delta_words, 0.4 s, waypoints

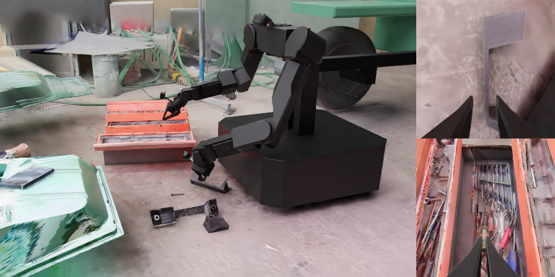R -231 706 2244, -67 73 -7, -11 0 99, 5. L -13 848 1819, 8 92 39, 55 -37 75, 29. Camera 925, 0 34 94, 100 0 0

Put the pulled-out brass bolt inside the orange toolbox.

R left 1 down 75 away 7 tipright 1 close 5 L right 2 down 23 away 13 tipaway 1 ccw 1 open 1
